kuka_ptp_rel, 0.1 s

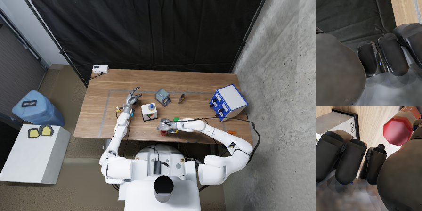R joints -24 -62 -57 -134 -52 28 34, 361 -10 92, 29 -13 -95, -41 -91 0, 61, tips -65 -130 230, -61 -203 229, -27 -140 130, -8 -146 122, 9 -152 116. L joints 48 27 21 -73 -39 -18 -2, 645 193 164, 37 -91 20, 85 25 -46, 96, tips -74 119 217, -79 234 214, -28 152 127, -8 157 118, 9 162 111. Camera -86 39 1314, 47 1 -88, 3 -100 1

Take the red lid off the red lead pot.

R: PTP_REL {A1 -0.28, A2 0.14, A3 -0.24, A4 0.29, A5 -0.60, A6 -0.03, A7 -0.39}
R: GRIP(63.8)
